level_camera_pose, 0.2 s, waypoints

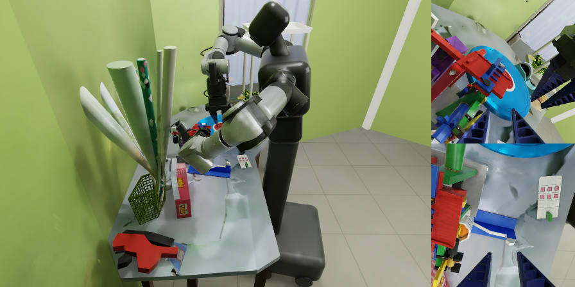R 22 648 1113, 6 100 -1, 99 -6 14, 28. L -70 632 1003, -2 21 98, 69 -70 16, 23. Camera 886, 0 57 82, 100 0 0
R505662528506600499599494514028 L483658501498521598569430516023

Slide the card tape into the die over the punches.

R510662528506600498598495519029 L483658501498521598569430517024
